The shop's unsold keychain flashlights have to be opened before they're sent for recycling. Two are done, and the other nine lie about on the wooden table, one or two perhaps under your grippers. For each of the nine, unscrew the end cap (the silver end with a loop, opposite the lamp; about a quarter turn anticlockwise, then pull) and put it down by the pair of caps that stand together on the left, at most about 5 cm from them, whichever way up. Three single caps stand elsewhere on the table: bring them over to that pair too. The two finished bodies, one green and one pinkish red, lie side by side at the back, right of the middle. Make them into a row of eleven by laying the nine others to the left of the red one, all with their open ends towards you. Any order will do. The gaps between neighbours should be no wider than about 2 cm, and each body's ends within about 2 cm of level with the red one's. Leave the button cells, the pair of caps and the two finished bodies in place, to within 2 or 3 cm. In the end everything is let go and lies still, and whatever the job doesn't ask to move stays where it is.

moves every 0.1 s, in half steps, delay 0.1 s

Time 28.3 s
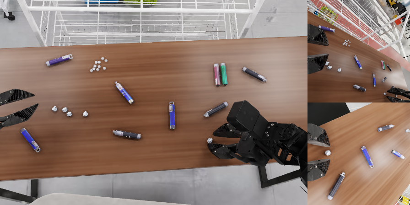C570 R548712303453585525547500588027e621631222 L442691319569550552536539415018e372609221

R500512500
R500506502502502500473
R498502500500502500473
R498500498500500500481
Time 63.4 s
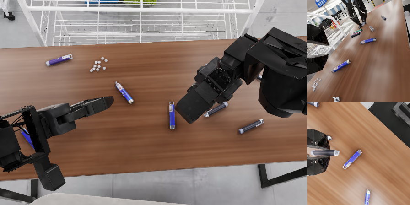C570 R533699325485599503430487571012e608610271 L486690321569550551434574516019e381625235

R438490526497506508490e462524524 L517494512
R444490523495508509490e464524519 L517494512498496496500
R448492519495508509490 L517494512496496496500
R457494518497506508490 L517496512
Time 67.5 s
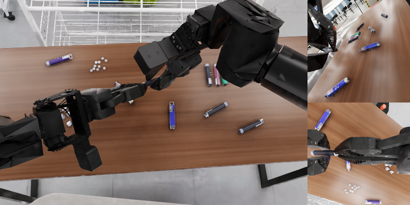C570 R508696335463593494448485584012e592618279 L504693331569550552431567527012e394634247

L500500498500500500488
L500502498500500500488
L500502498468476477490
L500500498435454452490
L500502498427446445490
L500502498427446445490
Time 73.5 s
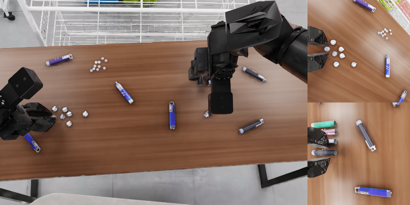C570 R543710346499599516400500495019e593610282 L447709315538588528559500419013e388638227

R528456503500484500509 L512458499514520501500
R543466508500480500507 L526464500520528500506
R551480509500476500500 L538474498520532500506
R559490509500476498500 L542482498520532502505
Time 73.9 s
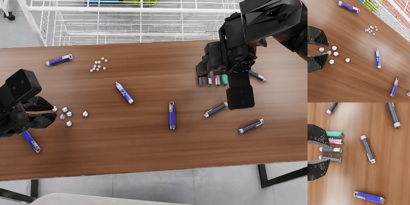C570 R551705346496599515402499478026e595606282 L453702316543584533542514410018e384634226

R559492509500476498500 L542484500522532502500
R557494509500476498500 L544484500524530502500
R559494509500476498500 L542488500524530504500
R555494507500476500500 L544488500524530504500
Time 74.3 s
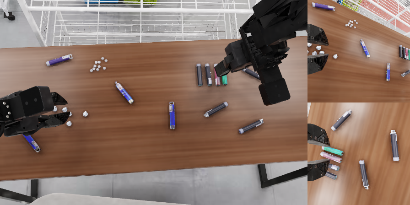C570 R561704348494599514407500462026e597602281 L461698317549579538524530407019e383632225

R553494507500476500500 L544490502524528504500
R545496504500474500500 L543490504524528504500
R538496502500474498500 L542490502526528504500
R532496503500474500500 L537490505527526506500
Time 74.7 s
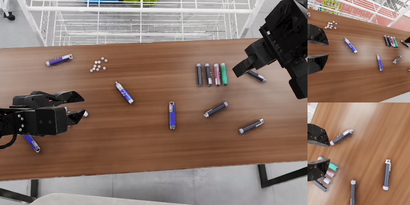C570 R571704349492599513416500445026e600599280 L471695319555572542503549413019e383632225

R526496504500474500500 L534492501527526506500
R526498502500476500500 L528492503529526505500
R522498502500476500500 L524498500527524506500
R522498502502474500500 L518498500527524508500
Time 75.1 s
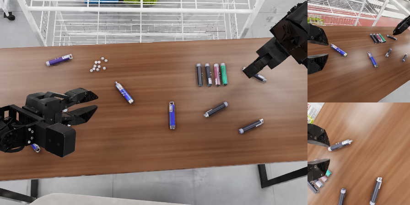C570 R576704349489599511428499430026e602596279 L478693320561565546486566426019e383632226

R518498502502474500500 L516498501529524507500
R518498500500476502500 L512498501531522507500
R516498501500478502500 L510502499527520508500
R512498501502486500500 L504504498515512507500
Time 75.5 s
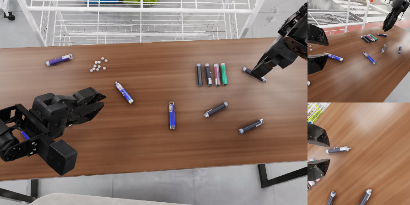C570 R579704350486599509443499418026e604595278 L482691320566557549471579447019e383632226

R508498501502488500500 L504502500519512506500
R510498501502484502500 L510496501529518507500
R510498499500490500500 L508502499525516508500
R506498497 L508502499521514506500
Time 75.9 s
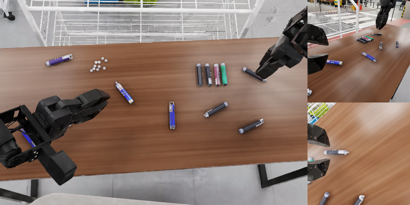C570 R581704349485599508450500413026e605595277 L483691321568552552462586465019e383632227

Re504508498 L504502498541530526500
Re504508496 L500502498563546546500
L498502498567550552500
L496504498567548552500
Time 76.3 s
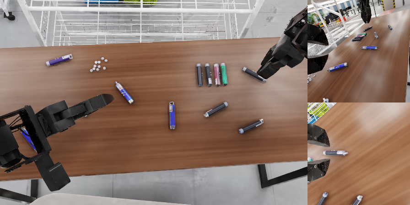C570 R581704350485599508451500413026e606595276 L484691321569550552435575515019e382630229

L498502498537528529500
L500502496505506506500
L498502498e501506494
L496504498
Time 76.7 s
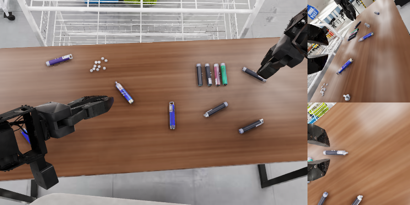C570 R581703350485599508451500413026e606595276 L484690321569550552430563534019e382629230

L498504498
hold
hold
Le492476517
Le487454535
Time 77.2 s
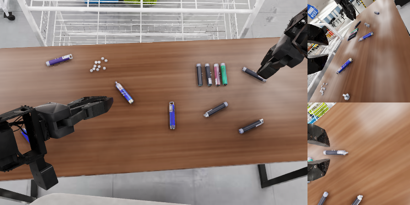C570 R581703350485599508450500413026e606595276 L485691321570550552430563534019e381627232

L496500500e486442543
Le492442545
L498502498e496442545
L496502498e500444546
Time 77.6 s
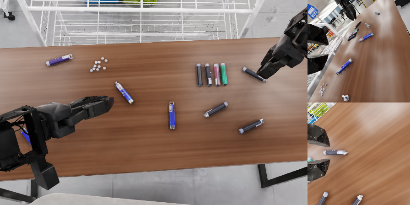C570 R581703350485599508450500413026e606595276 L484691321569550552430563533019e380617240

L498502498e506444548
Le510446547
L496502498e514446547
L496502496e518448546
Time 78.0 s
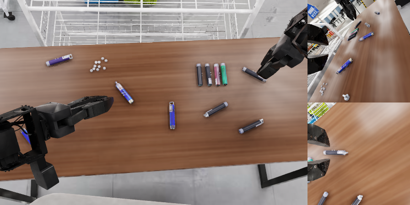C570 R581703350485599508450500413026e606595276 L484691321570550552430563533019e382606250

L498502498e525450548
L498502498e529452548
L496502498
L496502496
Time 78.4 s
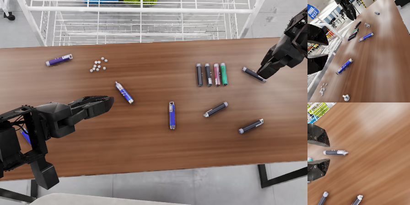C570 R581703350485599508450500413026e606595276 L484691321570550552430563534019e386598258

hold
hold
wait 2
R502512500
R504524498
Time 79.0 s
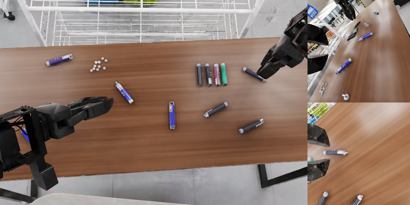C570 R581704350485599508450500413026e606596276 L484691320570550552430563534019e387597259

R506532497500502500500
R506532497
R504530498500502500500
R502528500
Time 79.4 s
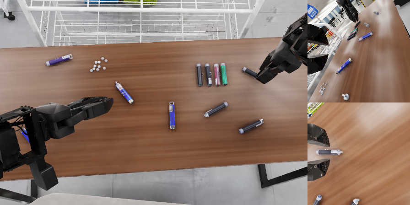C570 R582710349485599508449499414026e605599276 L484691320569550552430563534019e387597259

R498520502
R498512502
R498504504502500500473
R500502504502500500473
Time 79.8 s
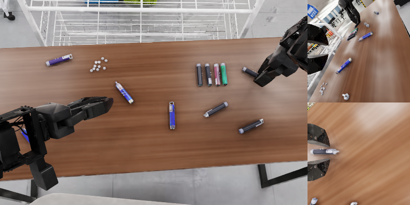C570 R582713349485599508449500414018e604601277 L484691320569550552430563534019e387597259

R500500502500500500481
R500500500500500500487
R500500500500500500487
R500500502500500500487
R500486502
R500470500
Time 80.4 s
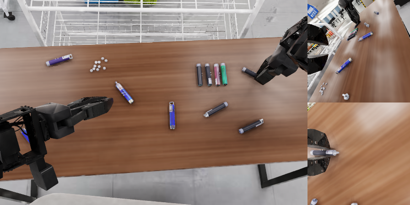C570 R582713349485599508449499414014e604600277 L484691320569550552430563534019e387597259

R482458500498510502490
R464456497496520504490
R446464499497526506490
R437476496495530507490
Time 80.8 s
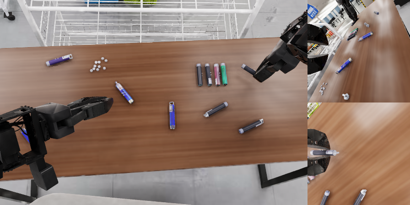C570 R577705347483598508437495422013e604598277 L484691320569550552430563534019e387597259

R433486492493532507490
R435490492493532507490
R439492494490532505490
R439492494490534505490
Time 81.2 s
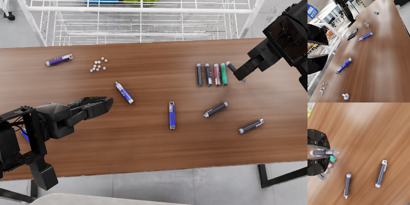C570 R563703345481598505421488440013e600599280 L484691321569550552430563534019e387597259

R437492494493534507490 L511500505493494495500
R441494491491534507490 L521498510485488489500
R441496491490534505490 L535494509478486482500
R439496492490532505490 L539492508474484480500
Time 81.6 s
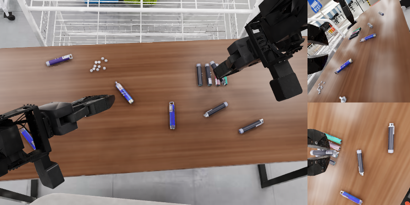C570 R548701342477597504408480467013e595604282 L487691323568551553433572517019e388599260

R441496491488532505490 L539494508474484480500
R441496491488534505490 L541494510476484478500
R441496491490534505490 L537496509474484478500
R441498487488532503490 L531498509474482478500
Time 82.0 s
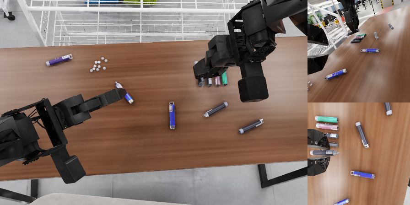C570 R535699340474597502404474493013e593608282 L494690325569551552445583493019e390602262

R440498485488532503490 L527496512476482478500
R438496486488532503490e499530490 L527500508474482480500
R442496483488530505490e499532490 L523500510474482480500
R445496487489532507490 L523502508474484478500
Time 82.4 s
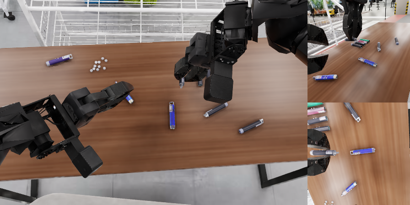C570 R525698338472596501405472516013e593612281 L498690327568551552458586471019e391605262

R455498488486532503490 L517504508478486482500
R463498489486530503490 L517504508483486486500
R465498491486530503490 L517504506491492491500
R471498493486532503490 L515504507
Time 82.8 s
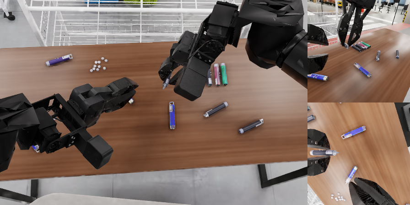C570 R517697337469595498413473542013e593616280 L500691328569550552471585457019e392609262

R473498492486532503490 L507502505470478477500
R475498492486530503490 L504500502439458453500
R479498494486530503490 L502494504433450446500
R479498494488528503490 L501494506439452451500
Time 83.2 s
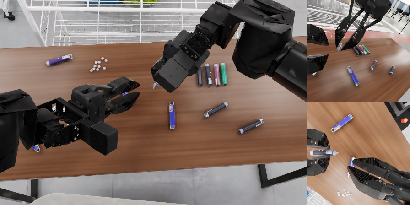C570 R512697336466594496427476564013e593618279 L501692329569551551507565425019e392613260

R487500495492518501490 L502494504465472469500
R487498493490520501490 L502496504459470468500
R486498495486528501490 L500498504437454454500
R482498496486526503490 L501496506433448448500
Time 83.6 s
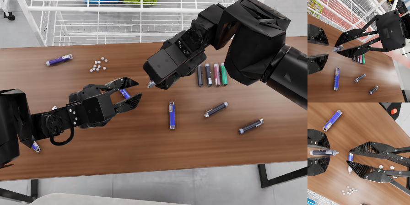C570 R510697335464593495440481578013e593620278 L502692328569551551545525414019e391618256

R484498496488522503490 L498498504433448448500
R490498497494512501490 L497498506463470469500
R494500499e496510496 L497498506495492492500
Re496510496 L498498504
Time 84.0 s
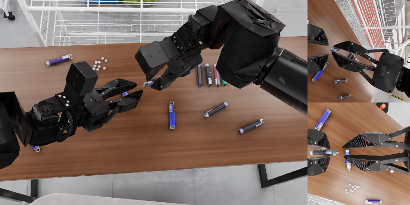C570 R508696335463593494448485584014e592621278 L501692329569550552565488425019e390622254

hold
hold
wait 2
L505502506502504504500
L509506507507506505500
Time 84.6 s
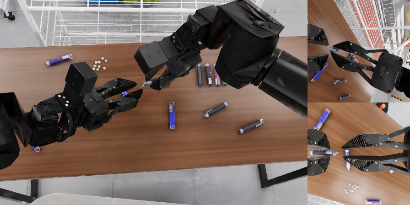C570 R508696335463593494448485584014e591622278 L501692329569550552565489425019e391622254

L513506509509506505500
L513508505507506505500
L515508507504504504500
L515508507
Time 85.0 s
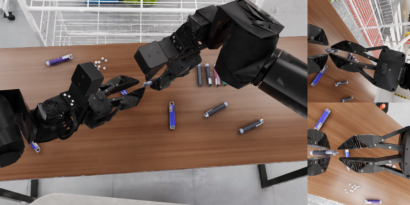C570 R508696335463593494448485584014e591622278 L503693331569550552562495422019e392623256

L508506503500502500480
L502504500500500500480
L502502498500500500488
hold
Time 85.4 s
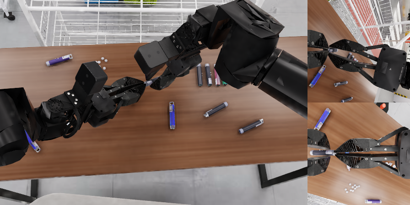C570 R508696335463593494448485584014e591622278 L504693332570550552562495422003e393624256

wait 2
L502502500468476477498
L500502500433454452498
L500500500427448445498
L500500500427446445498
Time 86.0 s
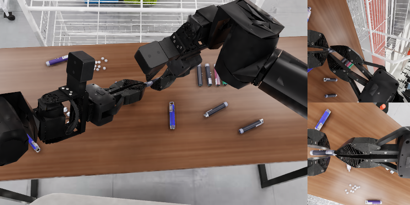C570 R508697335463593493448486584014e591622278 L504694331569550551572450451003e393627253

L500500500427446445498
L500500500429446444498
L502500500427446445498
R500500500 L504500500427448445498
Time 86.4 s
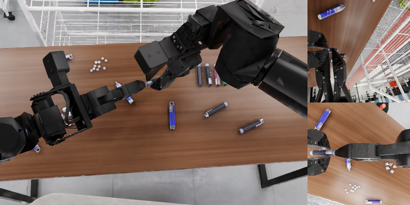C570 R508697335463593494449485584014e591622278 L504694332569550552548414518002e394634248

R500500500 L504498500427448445498
L504498500427446445498
R500500500 L500496496461470469498
R502502500 L497494494493494493498
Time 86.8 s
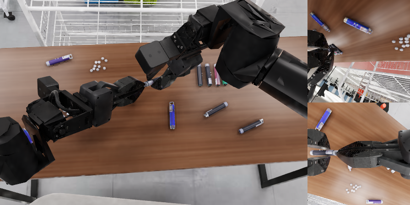C570 R508697335463593494448485584014e591622278 L504694331569550552505425566002e395639243

R515508507 L487488489e492508477
R528514516 L479484486e485504469
R544518522508494495490 L461492488503502506498
R548516520513484493490 L445502491505506512498
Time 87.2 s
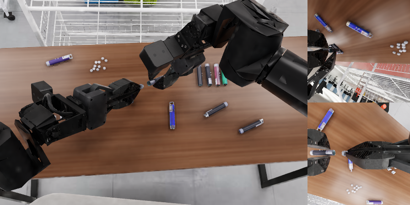C570 R513699337464593495443482581014e592622278 L497693329568552551509425565002e391638238

R550516517515478489490 L439508494506510518498
R550516519517474486490 L438512498506512522498
R548514518517472488490 L440514500508512521498
R550514517517474488490 L438516500508512521498e481478490
